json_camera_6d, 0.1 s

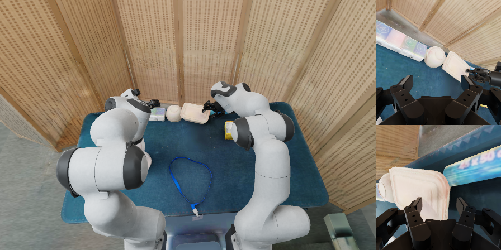R 125 -72 1429, -55 37 74, 81 46 37, 61. L -188 -84 1203, 36 -3 93, 82 -46 -34, 85. Camera 1198, -1 -57 -82
{"right": {"position": [0.125, -0.072, 1.429], "rotation": [0.206, -0.805, 0.557, 0.807, 0.462, 0.369], "gripper": 0.061}, "left": {"position": [-0.188, -0.084, 1.203], "rotation": [-0.435, -0.890, 0.138, 0.824, -0.456, -0.336], "gripper": 0.085}}

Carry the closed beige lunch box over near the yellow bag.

{"right": {"position": [0.122, -0.070, 1.432], "rotation": [0.206, -0.805, 0.556, 0.807, 0.461, 0.368], "gripper": 0.021}, "left": {"position": [-0.188, -0.085, 1.203], "rotation": [-0.436, -0.889, 0.139, 0.824, -0.456, -0.336], "gripper": 0.085}}
